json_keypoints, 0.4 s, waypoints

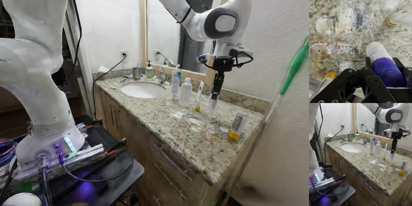R 546 -374 121, -2 0 -100, 96 29 -2, 39. Camera -23 -515 330, 66 60 -45, 68 -73 2
{"arm": {"points": [548.4, -374.3, 240.7, 517.6, -382.6, 121.4, 573.7, -365.5, 120.2]}}

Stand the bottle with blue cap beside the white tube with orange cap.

{"arm": {"points": [560.4, -376.7, 208.5, 550.3, -379.4, 88.5, 569.6, -374.2, 88.5]}}
